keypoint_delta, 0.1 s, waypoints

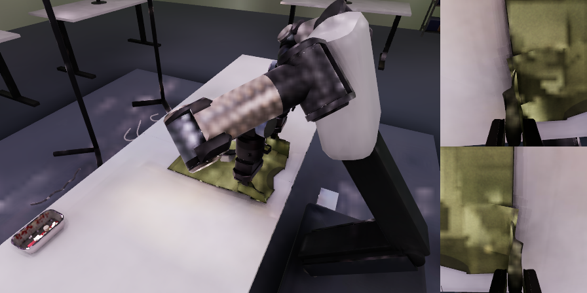R 227 668 937, 0 100 1, 43 -1 90, 12. L 93 668 669, 0 100 -1, 54 0 84, 13. Camera 755, 0 61 79, 100 0 0

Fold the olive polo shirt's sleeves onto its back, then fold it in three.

R496496493501500502497500494 L505496509496499499501499506
